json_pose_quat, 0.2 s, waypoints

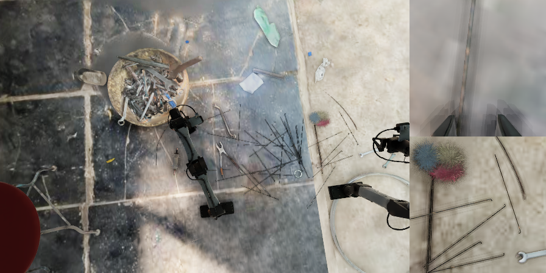R 278 -446 316, 50 -1 -87, 1 -100 2, 98. L 526 468 15, 14 -45 -88, -93 -36 3, 26. Camera 259 442 1343, 14 -2 -99, -14 -99 0
{"right": {"position": [0.278, -0.446, 0.316], "rotation": [0.010, 0.966, 0.010, 0.257], "gripper": 0.098}, "left": {"position": [0.526, 0.468, 0.015], "rotation": [0.149, 0.802, -0.546, 0.192], "gripper": 0.026}}

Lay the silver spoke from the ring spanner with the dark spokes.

{"left": {"position": [0.520, 0.461, -0.002], "rotation": [0.166, 0.801, -0.548, 0.176]}}
